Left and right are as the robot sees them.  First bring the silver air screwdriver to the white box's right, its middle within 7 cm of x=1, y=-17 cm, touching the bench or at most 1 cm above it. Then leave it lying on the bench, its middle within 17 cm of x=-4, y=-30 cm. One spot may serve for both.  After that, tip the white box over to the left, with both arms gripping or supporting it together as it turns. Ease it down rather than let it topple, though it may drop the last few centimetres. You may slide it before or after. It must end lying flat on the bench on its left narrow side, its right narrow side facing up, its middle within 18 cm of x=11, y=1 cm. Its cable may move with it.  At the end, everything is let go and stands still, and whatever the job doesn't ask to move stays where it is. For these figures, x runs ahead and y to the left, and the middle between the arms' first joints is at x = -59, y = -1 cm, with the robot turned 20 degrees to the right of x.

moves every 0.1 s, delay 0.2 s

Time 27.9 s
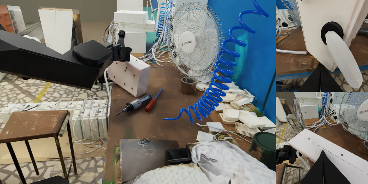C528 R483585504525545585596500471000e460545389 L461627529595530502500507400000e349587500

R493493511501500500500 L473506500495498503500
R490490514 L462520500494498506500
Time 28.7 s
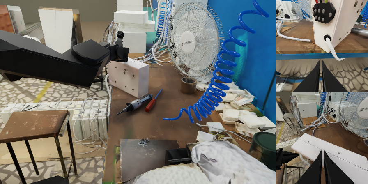C528 R479582505527547584595500470018e461544389 L444625528594534500501497400018e332587497

R489467473501498498539 L476467499501500498539
R484476478501497500528 L483466499502500498527
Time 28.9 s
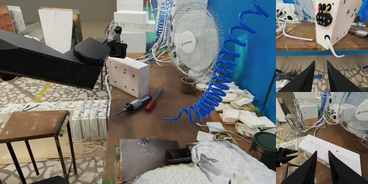C528 R480572498528546584595500468049e465541381 L436620528594535501502497400049e324586497

R486484491502497500515 L491478499501500498514
R492492499 L496489499
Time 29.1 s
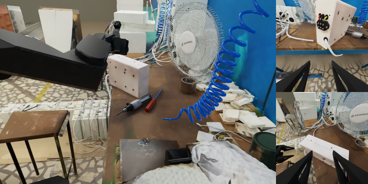C528 R478570494527546584595499469068e466541378 L434616528594535500502497400068e321585496

R497497502 L498497499
R499497502 L497498499
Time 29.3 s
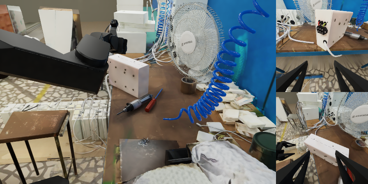C528 R476569493526546585596500471070e467540376 L433614528594534500501498400069e319584496

R499498502 L497497499
R499498502 L497498500
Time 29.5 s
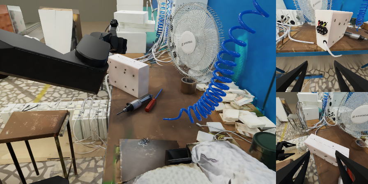C528 R476569493526546585596500471070e467540376 L433614528594534500501498400069e319584496

R499498502 L498498500
hold
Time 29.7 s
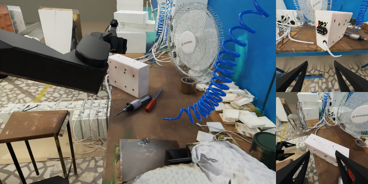C528 R476569493526546585596500471070e467540376 L433613528594534501501498400069e319584496

hold
hold
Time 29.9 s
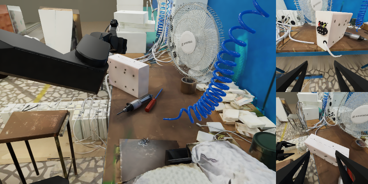C528 R476569493526546585596500471070e467540376 L433613528594533501501498400069e319584496

hold
hold
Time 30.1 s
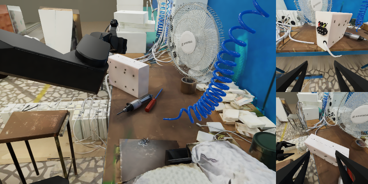C528 R476569493526545585596500471070e467540376 L432613528594533501501498400069e319584496

hold
hold
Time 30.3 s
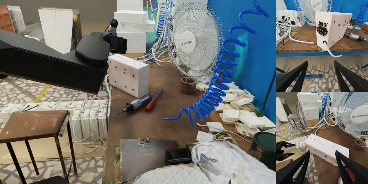C528 R476568493526545585596500471070e467540376 L432613528594533501501498400069e319584496

hold
hold
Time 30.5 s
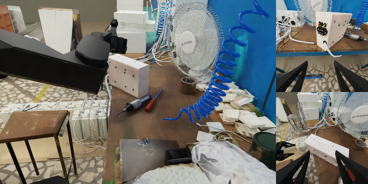C528 R476568493526545585596500471070e467540376 L432613528594533501502498400069e319584496

hold
hold
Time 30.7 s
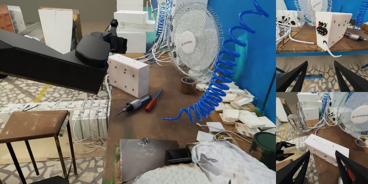C528 R476568493526545585596500471070e467540376 L432613528594533501502498400069e319584496

hold
hold
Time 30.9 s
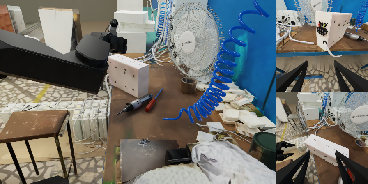C528 R476568493526545585596500471070e467540376 L432613528594533501502498400069e319584496

hold
hold
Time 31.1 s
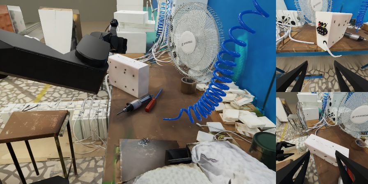C528 R476568493526545585596500471070e467540376 L432613528594533501502498400069e319584496

done
